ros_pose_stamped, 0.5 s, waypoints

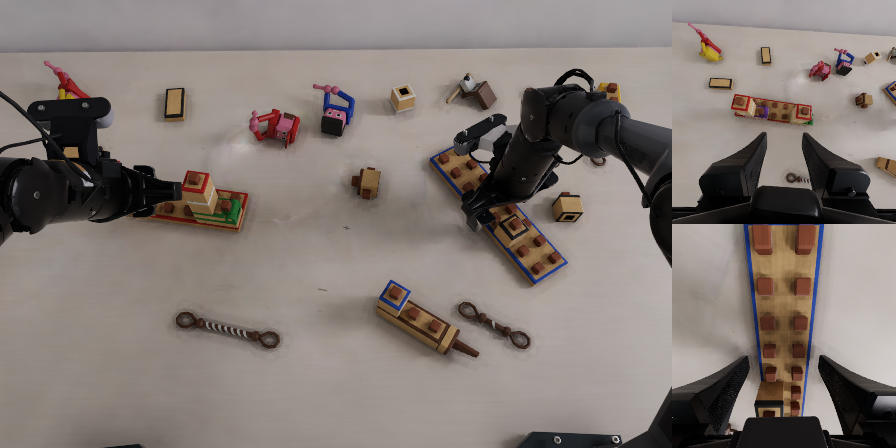R 379 -250 23, 0 0 -100, 50 -86 0, 91. L 326 240 176, 53 -11 -84, -7 -99 8, 46. Camera -4 8 698, 47 -1 -88, -2 -100 0
right_pose: {position: {x: 0.3791, y: -0.2501, z: 0.0227}, orientation: {x: 0.965, y: 0.261, z: 0.001, w: 0.002}}
right_gripper: {position: 0.0905}
left_pose: {position: {x: 0.3259, y: 0.2402, z: 0.1756}, orientation: {x: 0.959, y: -0.024, z: 0.277, w: 0.050}}
left_gripper: {position: 0.0461}

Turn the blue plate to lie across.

right_pose: {position: {x: 0.3785, y: -0.2510, z: 0.0191}, orientation: {x: 0.966, y: 0.257, z: -0.003, w: 0.003}}
right_gripper: {position: 0.0896}
left_pose: {position: {x: 0.3292, y: 0.2411, z: 0.1863}, orientation: {x: 0.954, y: -0.023, z: 0.294, w: 0.054}}
left_gripper: {position: 0.0468}
